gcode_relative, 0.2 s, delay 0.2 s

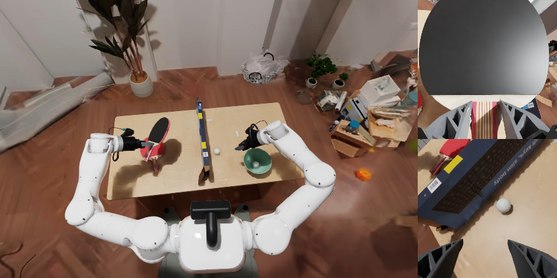R 484 -184 190, 11 65 -75, 73 -56 -39, 50. L 489 293 258, 30 -77 -56, -51 -63 59, 27. Camera -89 20 1301, 50 -3 -87, -4 -100 1

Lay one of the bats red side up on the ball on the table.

T1 G91 G1 X-10.3 Y-6.4 Z26.6 A2.8 B2.6 C-1.6 S50.6
T2 G91 G1 X-4.8 Y-19.5 Z11.3 A-5.7 B0.7 C1.1 S0.0
